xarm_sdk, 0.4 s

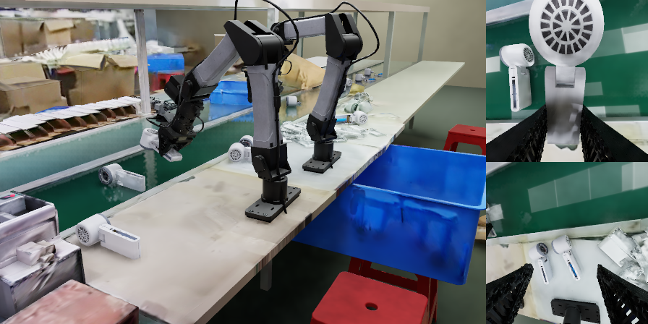R 261 -231 178, 34 18 -92, -16 -96 -25, 92. L 392 120 67, 52 7 -85, -15 -97 -17, 41. Camera -411 1085 460, 46 -83 -33, -87 -49 0
right.set_servo_cartesian([260.7, -231.2, 177.6, -165.0, -17.1, -13.8])
right.set_gripper_position(836)
left.set_servo_cartesian([391.7, 119.9, 67.1, -168.8, -29.6, -14.2])
left.set_gripper_position(369)

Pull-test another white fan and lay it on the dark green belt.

right.set_servo_cartesian([263.5, -278.7, 187.1, -173.8, -29.4, -5.6])
right.set_gripper_position(846)
left.set_servo_cartesian([424.3, 125.6, 39.3, -179.1, -23.7, -3.1])
left.set_gripper_position(0)
